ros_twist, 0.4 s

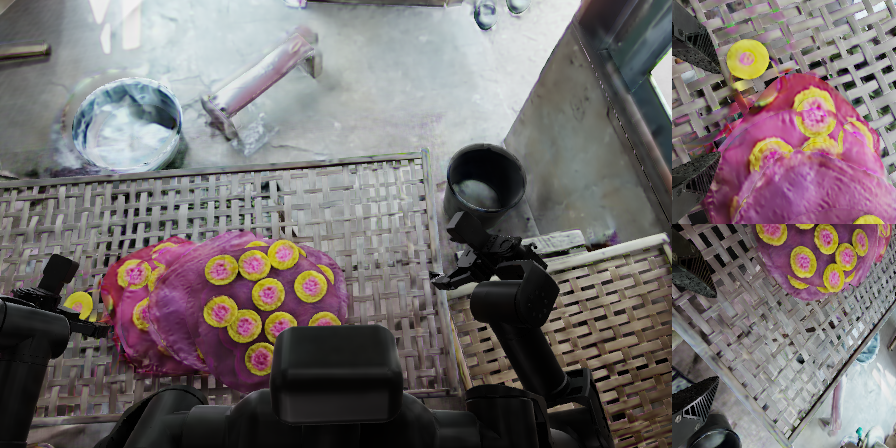R 382 -223 167, 30 44 -85, 83 -55 1, 88. L 243 567 101, 16 -6 -98, -34 -94 0, 88. Camera 31 -18 1283, 36 2 -93, 1 -100 -2

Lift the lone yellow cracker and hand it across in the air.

right_twist: {linear: {x: 0.038, y: 0.169, z: 0.023}, angular: {x: -0.02, y: -0.19, z: 0.61}}
right_gripper: {position: 0.087}
left_twist: {linear: {x: 0.000, y: -0.001, z: 0.000}, angular: {x: 0.00, y: 0.00, z: 0.00}}
left_gripper: {position: 0.088}
